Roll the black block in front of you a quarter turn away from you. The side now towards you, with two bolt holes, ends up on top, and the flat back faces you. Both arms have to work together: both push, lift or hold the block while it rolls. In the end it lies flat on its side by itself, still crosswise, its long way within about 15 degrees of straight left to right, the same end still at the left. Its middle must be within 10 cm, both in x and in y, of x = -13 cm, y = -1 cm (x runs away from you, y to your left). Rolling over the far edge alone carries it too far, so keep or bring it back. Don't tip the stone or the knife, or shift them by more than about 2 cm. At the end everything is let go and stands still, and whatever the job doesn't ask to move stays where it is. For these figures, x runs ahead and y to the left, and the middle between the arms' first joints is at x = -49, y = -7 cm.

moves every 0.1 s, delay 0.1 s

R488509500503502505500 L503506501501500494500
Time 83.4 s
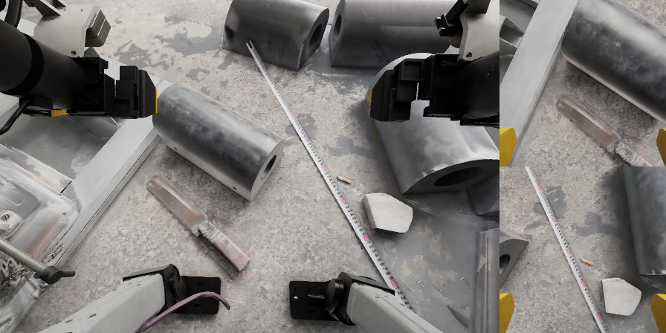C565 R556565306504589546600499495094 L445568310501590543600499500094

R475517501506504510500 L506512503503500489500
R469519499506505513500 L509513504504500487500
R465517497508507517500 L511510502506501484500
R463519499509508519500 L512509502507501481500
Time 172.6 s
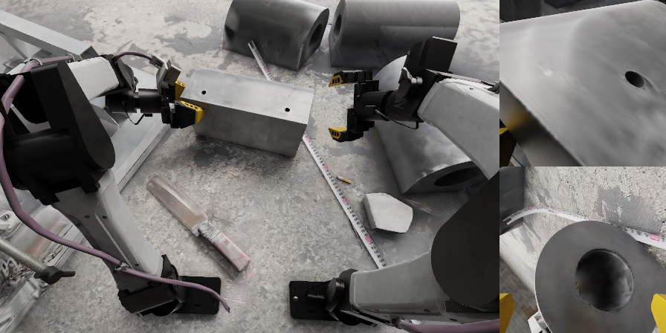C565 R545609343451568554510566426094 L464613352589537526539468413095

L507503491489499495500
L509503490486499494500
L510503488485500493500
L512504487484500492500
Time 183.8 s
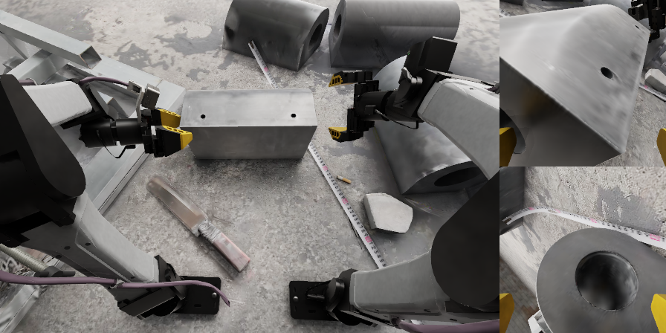C565 R545609343451568554510566426094 L460608328591532528541450423095

L500502498
L501501499
L501501499
hold
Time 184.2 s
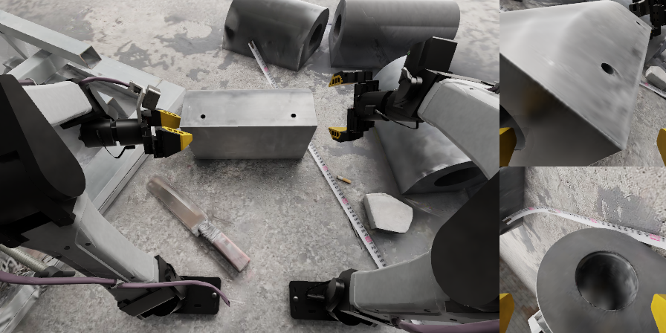C565 R545609343451568554510566426094 L460609328590533527541450423095

hold
hold
hold
hold
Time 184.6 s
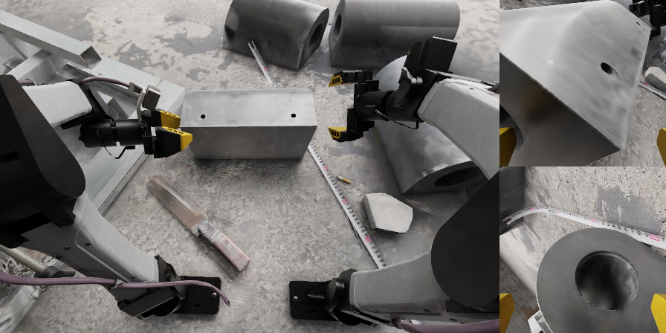C565 R545609343451568554510566426094 L460609328590533527541449424095

hold
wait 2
L491493500505498502500
L482487500510497505500
L477481499515496508500
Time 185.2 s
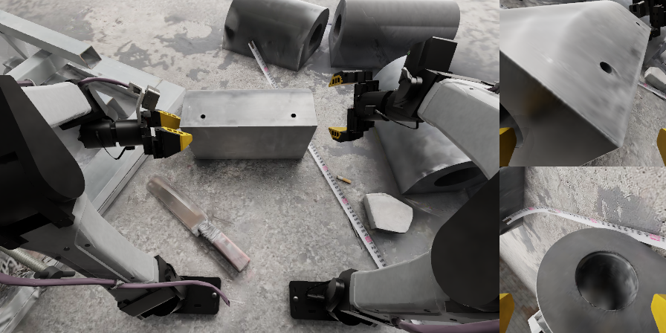C565 R545609343451568554510566426094 L457606327589534531545453424095

L479479498518497510500
L487486498513500508500
L494495499507501505500
L498503500503502503500
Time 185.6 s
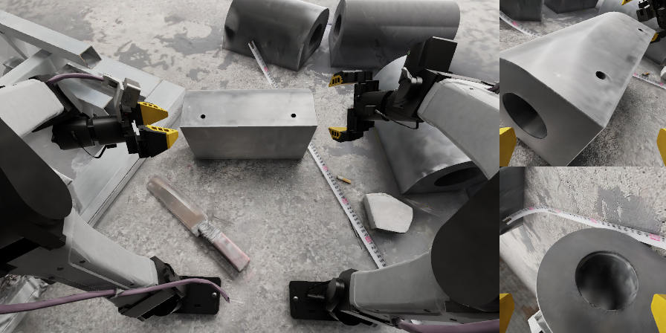C565 R545609343451568554510566426094 L453601327586535537549466420095

L498503500
L498502501
L498502501
L498502501
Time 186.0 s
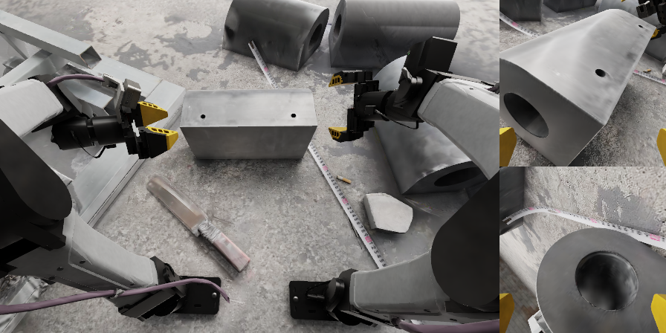C565 R545609343451568554510566426094 L453602327586536537549467419095

L498502502
L498501502
L498501502
L499501502
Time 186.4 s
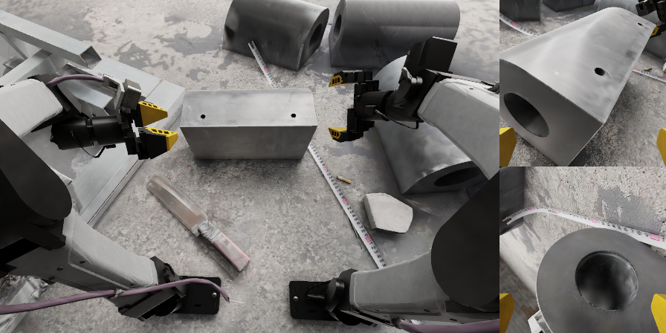C565 R545609343451568554510566426094 L453602327586536537549468418095

L499502501
hold
hold
hold
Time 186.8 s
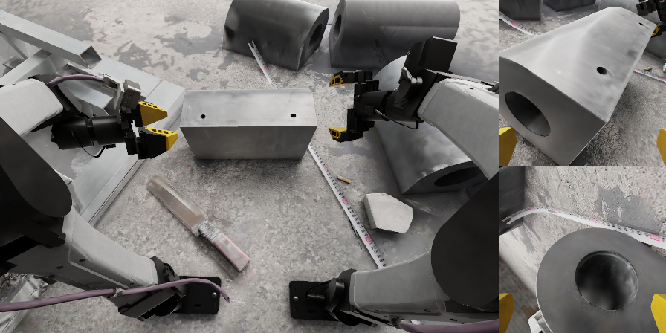C565 R545609343451568554510566426094 L452602327586536537548468419094

hold
hold
hold
hold
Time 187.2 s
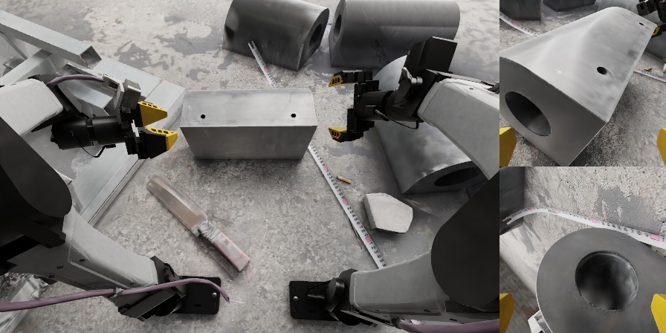C565 R545609343451568554510566426094 L452602327586536537548468419094

hold
hold
hold
hold
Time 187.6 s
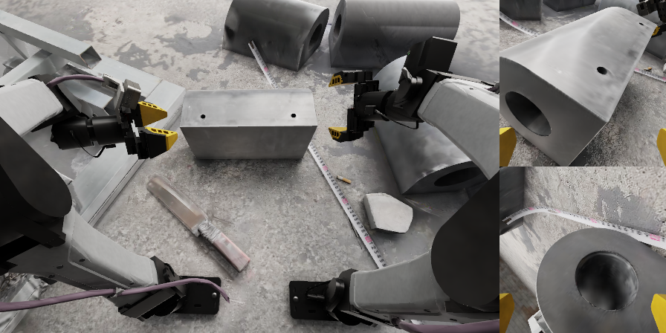C565 R545609343451568554510566426094 L452602327586536537548468419094

hold
hold
hold
hold
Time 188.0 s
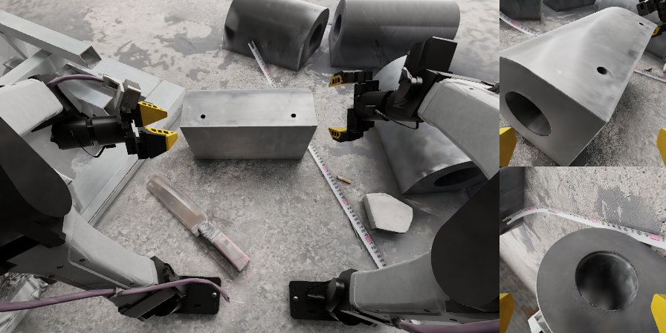C565 R545609343451568554510566426094 L452602327586536537548468419094

done
